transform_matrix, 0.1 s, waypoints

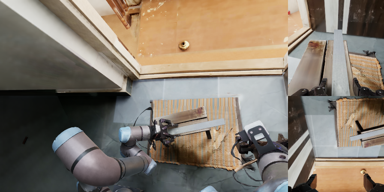R 371 -333 688, 49 0 -87, 1 100 1, 88. L 414 4 297, 20 -75 -63, -97 -26 0, 51. Camera 292 -207 1380, 27 35 -90, 10 -94 -34
right matrix: -0.871 0.006 0.491 0.371 0.008 1.000 0.002 -0.333 -0.491 0.005 -0.871 0.688; gripper: 0.088
left matrix: 0.161 -0.967 0.198 0.414 -0.609 -0.256 -0.751 0.004 0.777 0.001 -0.630 0.297; gripper: 0.051

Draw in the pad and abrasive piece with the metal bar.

left matrix: 0.159 -0.967 0.199 0.414 -0.606 -0.255 -0.753 0.004 0.779 -0.001 -0.627 0.293
